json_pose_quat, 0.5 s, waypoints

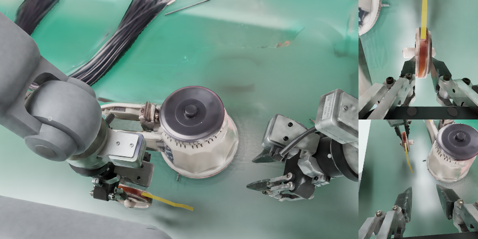R 244 -178 196, 4 61 -79, 100 -6 0, 41. L 211 56 77, -1 -2 -100, -100 0 1, 20. Camera 33 -199 791, 42 23 -88, 21 -96 -15
{"right": {"position": [0.244, -0.178, 0.196], "rotation": [0.222, -0.690, -0.647, -0.237], "gripper": 0.041}, "left": {"position": [0.211, 0.056, 0.077], "rotation": [0.010, 0.706, -0.708, 0.004], "gripper": 0.020}}

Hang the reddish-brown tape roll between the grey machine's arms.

{"right": {"gripper": 0.042}, "left": {"position": [0.237, 0.109, 0.159], "rotation": [0.167, 0.697, -0.676, 0.170], "gripper": 0.000}}
